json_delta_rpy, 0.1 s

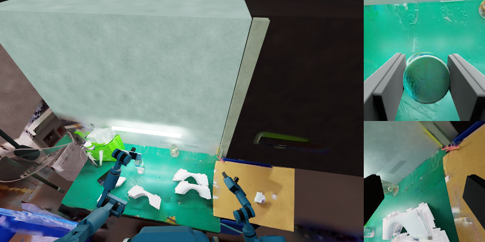R 495 -361 193, 89 18 -42, -20 -67 -72, 72. L 657 300 230, 48 -13 -86, -24 -97 1, 32. Camera -45 -48 1334, 69 0 -72, -2 -100 -1

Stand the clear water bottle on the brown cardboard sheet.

{"right": {"position": {"x": 6.2, "y": 19.7, "z": 4.3}, "rotation": {"roll": 6.0, "pitch": 1.9, "yaw": -0.8}}, "left": {"grip": 0.28}}
